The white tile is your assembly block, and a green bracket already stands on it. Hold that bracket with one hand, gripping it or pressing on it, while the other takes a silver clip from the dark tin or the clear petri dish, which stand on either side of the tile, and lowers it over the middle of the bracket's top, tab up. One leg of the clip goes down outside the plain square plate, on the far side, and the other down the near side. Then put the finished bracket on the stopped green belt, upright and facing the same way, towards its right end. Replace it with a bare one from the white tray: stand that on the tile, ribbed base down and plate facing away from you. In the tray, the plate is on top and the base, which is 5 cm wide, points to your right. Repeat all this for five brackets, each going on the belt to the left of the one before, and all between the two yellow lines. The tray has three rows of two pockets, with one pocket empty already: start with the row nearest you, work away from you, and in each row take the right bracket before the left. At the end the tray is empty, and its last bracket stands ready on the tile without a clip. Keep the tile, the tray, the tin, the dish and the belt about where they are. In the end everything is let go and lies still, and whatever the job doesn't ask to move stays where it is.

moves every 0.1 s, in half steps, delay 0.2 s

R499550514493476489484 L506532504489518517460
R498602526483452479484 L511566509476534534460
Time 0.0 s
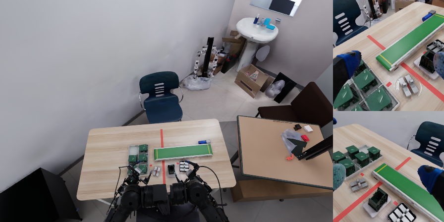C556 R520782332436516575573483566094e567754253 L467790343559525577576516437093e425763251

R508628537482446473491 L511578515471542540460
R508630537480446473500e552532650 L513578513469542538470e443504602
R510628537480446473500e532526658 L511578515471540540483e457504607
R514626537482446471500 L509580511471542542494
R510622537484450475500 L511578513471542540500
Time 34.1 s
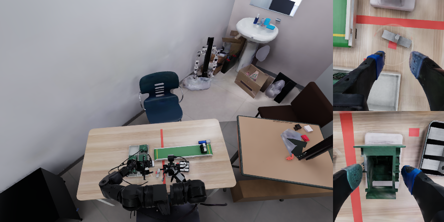C556 R504837345503594534600495507050e542785291 L474830342558581503508499400031e413761299

R506506498498500498522 L502498504
R504504498498500498505e491502491 L500500504
R504502498e491502491 L500500502
R500506494
R503506492
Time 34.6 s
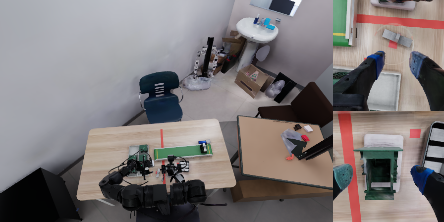C556 R504837346503594535600494507075e539785289 L474829342558581504508499400031e413761299

R504504496
hold
hold
hold
hold
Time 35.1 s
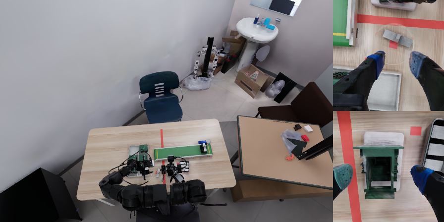C556 R505838345504594534600494507075e540785288 L474829343558581504508499400031e413761299

R500468500504494500500
R500436498510488503500
R500422506518480505500
R500428502516474507500e522496473
R510454503515462513500e538490470
R516474505517452519500
R530490508519444517500
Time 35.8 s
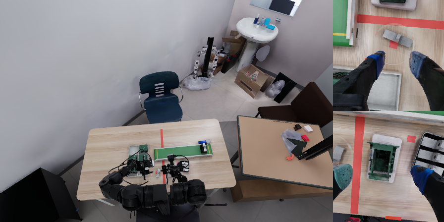C556 R505824344489590542596499528075e548783286 L474829343558581504508499400031e413761299

R527496510519440521500
R530502508517440521500
R534510506517440519500
R528516504517438521500 L512512501499508510500
R526518508517438521500 L522522501499516520500
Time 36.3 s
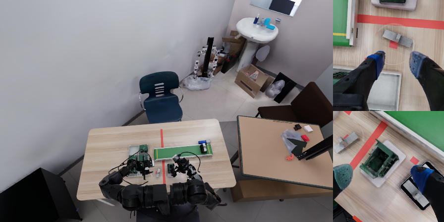C556 R514825346449577537565507575075e564775287 L474829343558581504508499400031e414762300

R522528503517440519500 L532526502499520520500
R518534501517440521500e532438626 L522532497499518522500
R524540500519438517500 L512534497499512514500
R522544503521434517500 L504530498500506506500
R518528505511460509500 L496520498
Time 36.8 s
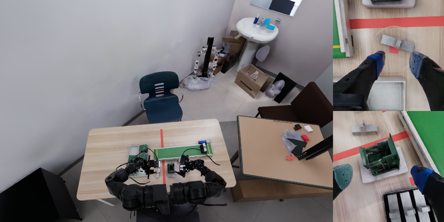C556 R517831348420558512515500599075e570768304 L480836343545589498495500400031e419765305

R511510509504488502500 L496510496
R505500508 L498504496
L498504496
L498504496
L498504496
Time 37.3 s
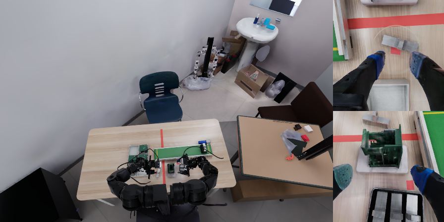C556 R520835350416555501498496600075e564768315 L479838344544590498495500400031e421766306

L500502496
hold
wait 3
R486512497 L509514493498506500495
R470522494500498500500 L517526487498512500495
R456530491 L515540489500510500500
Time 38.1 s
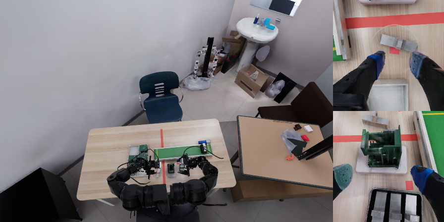C556 R519836350416554502498494600075e563768315 L480839343544590496493499400029e422767307

R458534493 L509548493
R470528494 L502540494
R482518495 L500526498
R492510495498500500460 L500512502500498500474
R498506496498500500460 L498504502500498500474
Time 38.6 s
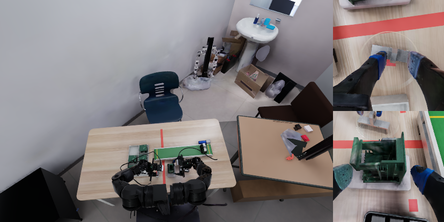C556 R510841350416554501497494600075e556772317 L483848340544590494488499401027e426770308

R498502498500500500460 L498502502500500500487
R498502498500500500460 L500500500500500500495
R498500498500500500460 L500500502500498500495
R498500498500500500460 L500500502500500500495
R500502498 L496488502
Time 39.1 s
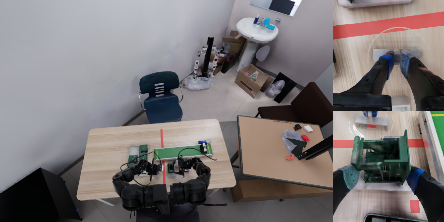C556 R510842350416554500497494600057e554772317 L483848341544590494488499401006e426770308

R502504496 L496474500
R504504498 L496442502
R502502496 L501414508
R502502496 L529398518504494496495
L551398521504490498495
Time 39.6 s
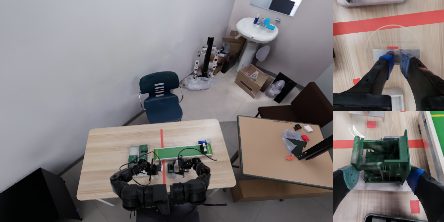C556 R510842349416554501497494600057e554773317 L481840339543590492489496401006e424768309

L580432527504490496495
L596466534506490496495
L598490531502490498495
L590500532500488500495
L551510521500492500495e551524509
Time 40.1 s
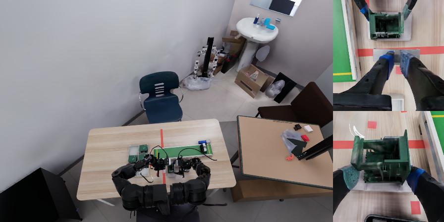C556 R510842349416554501497494600057e554773317 L503826346544590498499499400006e429768314

L515518509e522520493
L494516504
L498504502
L504496504
L502496504
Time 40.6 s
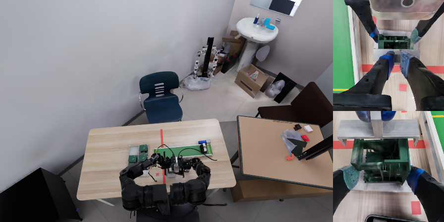C556 R510842349415553500497494600057e554773317 L507829348543590499501499400006e437771316

L502496504
L502496504
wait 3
L504506498
L508510499
L506516496
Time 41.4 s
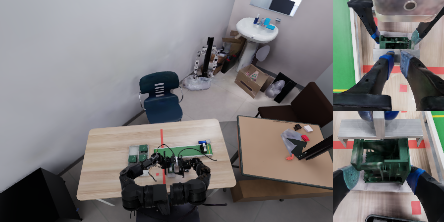C556 R510842349415553500497494600057e554773317 L507829349544590500502499400006e437771316

L502520496
L498522496
L498522494
L496520494
L493520491
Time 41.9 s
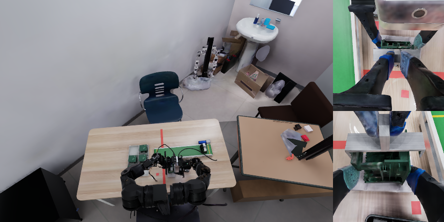C556 R510842349416554500497494600057e554773317 L510830349547588500502499400006e439772316

L491518491500500506495
L491518491
L489518491500500506495
L489518491500500506495
L491518489500500506495
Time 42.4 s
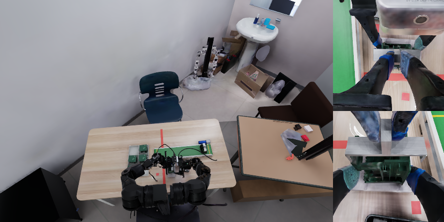C556 R510842349416554500497494600057e554773317 L510830350547588500502499400006e439772316

L491518489498500506495
L491502489498500506495
L489488491500500506495
L490476493
L498464496
L500482502
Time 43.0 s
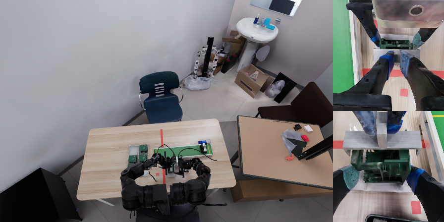C556 R510842349416554500497494600057e554773317 L508830348544590499502498400006e438772316

L498506506
L498512502
L496510498
L500504496
L500502496
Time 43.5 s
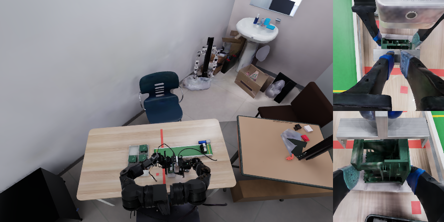C556 R510842349416554500497494600057e554773317 L508827349545589501502500400006e437771316

L500502496
L500502496
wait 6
L500510498
L500518496
L500522496
L498522500
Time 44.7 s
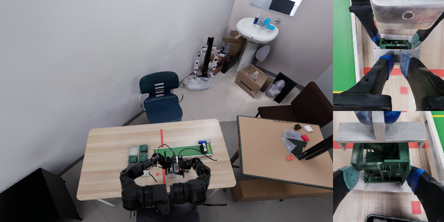C556 R510842349416554500497494600057e554773317 L509829348545590500501500400006e438772316

L498520502
L500518498
L500510498
hold
hold
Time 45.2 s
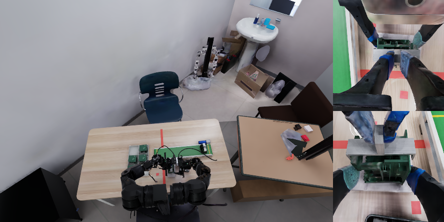C556 R510842349416554500497494600057e554773317 L509833348545590501502500400006e439773315

hold
L500502500498500500521
L498502500498500500521
L498500502500500502515
hold
hold
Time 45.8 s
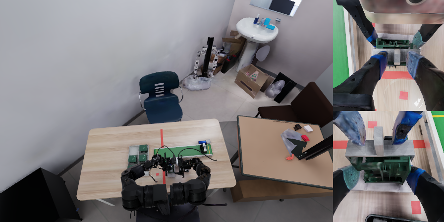C556 R510842349416554500497494600057e554773317 L508834348544590500502499400026e439773315

hold
hold
R500500502500500500523 L490472499500498500500
R500500500500500500523 L478446499500496498500
R500500502500500500519 L434454500508472495540
R496496504 L396478499513450493540
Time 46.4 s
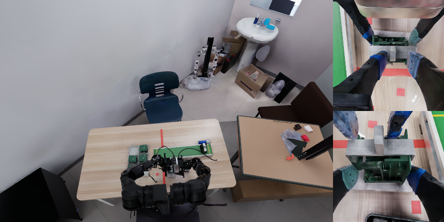C556 R511843349416555500497494600075e556772317 L506830346544590498502497400026e434772312

R508476505500502500500 L373500482509444493536
R518454503500504500500 L379500478509444491517
R514442503494528494500 L379498482511436491507e433462395
R500442498485550485500 L377502482511432493500e447454400
R483444485481554483500 L383506478511428491500
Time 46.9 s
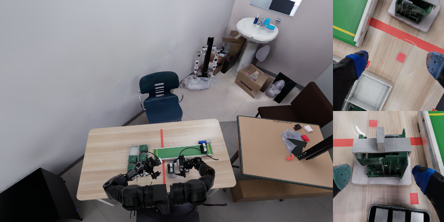C556 R515837350420559508507496600079e563770312 L477827347543585530552504414076e415765294

R481446489483558483500 L387506480513426491500
R481462489485558483500 L391508479511428493500
R482478493483558481500 L391508479511428493500
R480484493483558481500 L391506479513428493500
R478486497485560481500 L389508479510428495500
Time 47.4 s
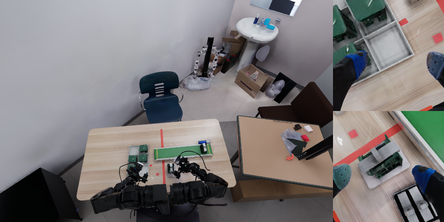C556 R513828346446577535559505581079e572768299 L448828344520577561594503466076e408756277

R476488494483560483500 L416522492506450498500
R480492497483560483500 L449530509506472500500
R482494497483558483500 L477518513504486500500e517528485
R482494499485556483500 L489504509e509514489
R486502503491538487500e419542477 L494498506
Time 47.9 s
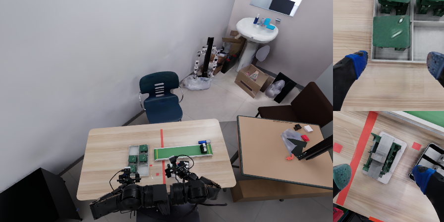C556 R507826342485590540593499536079e563776297 L430833343497573568600500504076e408756272

R490516497492524495500
R502518494494512498500 L496498502
R504506500
hold
hold
